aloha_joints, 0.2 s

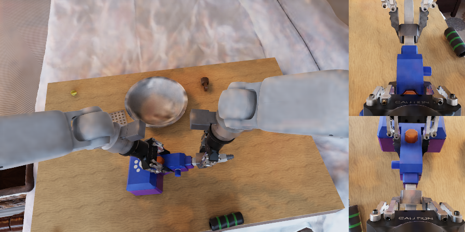R joints -108 -69 58 108 84 -22 -30, 412 -85 208, 0 20 -98, 100 -3 -1, 38. L joints 138 46 -83 -104 -65 13 29, 413 3 170, -1 -63 -78, -100 2 -1, 42. Camera 86 -6 977, 53 0 -85, 0 -100 0
[2.417, 0.803, -1.446, -1.821, -1.127, 0.235, 0.499, 0.42, -1.880, -1.209, 1.013, 1.881, 1.466, -0.381, -0.516, 0.37]

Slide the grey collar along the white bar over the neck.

[2.417, 0.803, -1.446, -1.820, -1.127, 0.235, 0.499, 0.28, -1.891, -1.224, 1.027, 1.879, 1.479, -0.387, -0.501, 0.24]
